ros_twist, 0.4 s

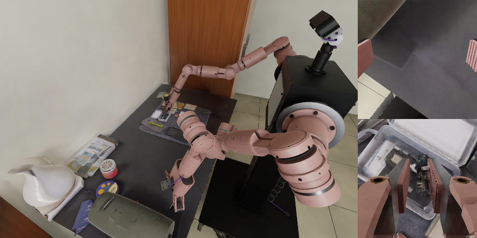R 640 -122 36, 38 26 -89, 57 -82 0, 17. L 335 451 130, 30 3 -95, 62 -77 17, 81. Camera 178 738 759, 30 -72 -63, -92 -38 0

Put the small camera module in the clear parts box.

right_twist: {linear: {x: -0.005, y: 0.002, z: 0.038}, angular: {x: 0.00, y: 0.00, z: 0.00}}
right_gripper: {position: 0.045}
left_twist: {linear: {x: 0.000, y: 0.000, z: 0.000}, angular: {x: 0.00, y: 0.00, z: 0.00}}
left_gripper: {position: 0.081}
